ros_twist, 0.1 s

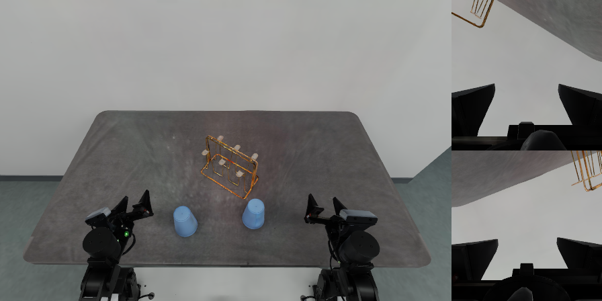R 227 -292 197, 99 7 -11, -2 93 35, 88. L 234 285 192, 99 -8 -11, 2 87 -49, 87. Camera -93 2 823, 63 1 -78, 1 -100 0

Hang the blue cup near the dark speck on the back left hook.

right_twist: {linear: {x: 0.000, y: 0.000, z: 0.000}, angular: {x: 0.00, y: 0.00, z: 0.00}}
right_gripper: {position: 0.088}
left_twist: {linear: {x: 0.004, y: -0.088, z: -0.015}, angular: {x: 0.12, y: 0.25, z: -0.14}}
left_gripper: {position: 0.087}
